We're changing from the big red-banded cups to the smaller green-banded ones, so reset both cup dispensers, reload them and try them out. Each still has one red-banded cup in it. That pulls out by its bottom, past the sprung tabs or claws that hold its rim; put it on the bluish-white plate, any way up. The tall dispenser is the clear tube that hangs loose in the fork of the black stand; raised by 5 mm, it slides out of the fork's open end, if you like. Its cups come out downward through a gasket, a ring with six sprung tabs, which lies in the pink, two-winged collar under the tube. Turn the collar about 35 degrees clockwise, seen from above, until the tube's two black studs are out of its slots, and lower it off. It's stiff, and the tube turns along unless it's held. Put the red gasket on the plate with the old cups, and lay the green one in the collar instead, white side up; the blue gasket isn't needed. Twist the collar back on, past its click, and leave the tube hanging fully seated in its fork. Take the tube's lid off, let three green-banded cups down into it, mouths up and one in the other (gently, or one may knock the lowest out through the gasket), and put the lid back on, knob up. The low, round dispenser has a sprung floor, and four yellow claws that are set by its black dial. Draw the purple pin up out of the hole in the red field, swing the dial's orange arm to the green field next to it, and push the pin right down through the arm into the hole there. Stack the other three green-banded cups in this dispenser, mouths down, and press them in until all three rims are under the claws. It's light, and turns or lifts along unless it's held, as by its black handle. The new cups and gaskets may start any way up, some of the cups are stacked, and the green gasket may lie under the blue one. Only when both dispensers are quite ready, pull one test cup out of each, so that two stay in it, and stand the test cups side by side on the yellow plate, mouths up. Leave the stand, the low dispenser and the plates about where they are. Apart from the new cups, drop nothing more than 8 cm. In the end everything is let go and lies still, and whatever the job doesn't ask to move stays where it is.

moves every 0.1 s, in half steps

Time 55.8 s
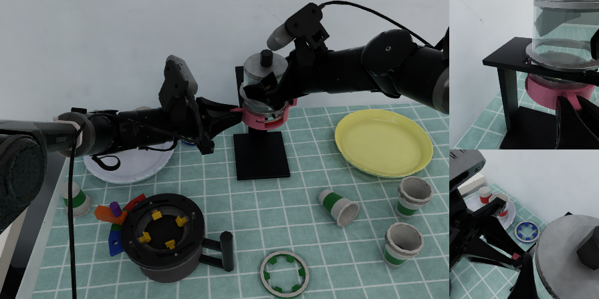C547 R510595382433552553562500578070 L503609377592519535536501407010

L498486499
L498488501
L500490500
L500490500
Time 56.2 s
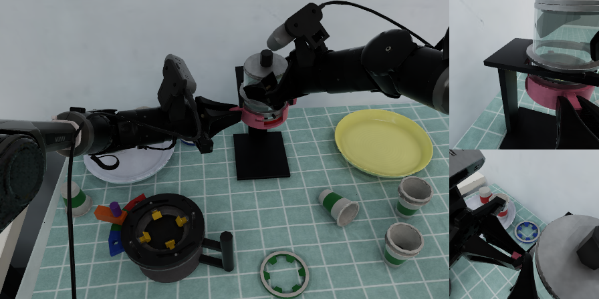C547 R510595382433552553562500578070 L503609377592518535536500407010

L500492500
L500494500
L500494500
L500494500
L500496500
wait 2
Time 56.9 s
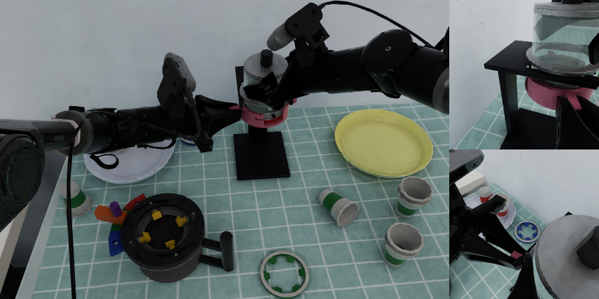C547 R510595382433552553562500578070 L503608377592518535536500407010

hold
L500510500
L500522500
L500530500
L500540500
L501548502
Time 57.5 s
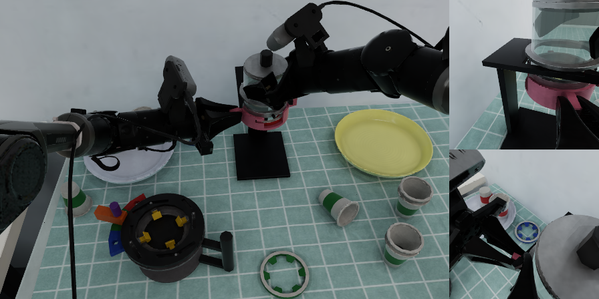C547 R510595382433552553562500578070 L503610377592518535535502406010

L501550502
R500500500500500500529 L489540497
R500498500500500500529 L476528491
R500500500500500500519 L457522476498500501491
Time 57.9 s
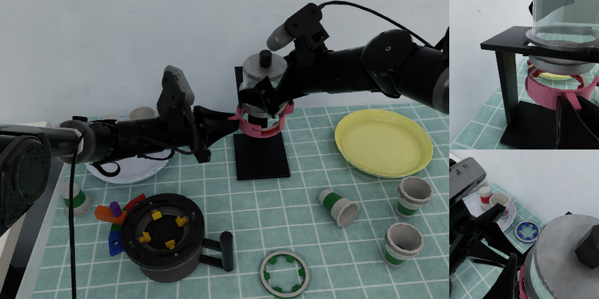C547 R510595382433552553562500578096 L501614376592518535535501406010

L441524464499502504491
R510496493 L474526443510514518491
R523492485 L515530426520528530491
R551486461 L559536413531540539491
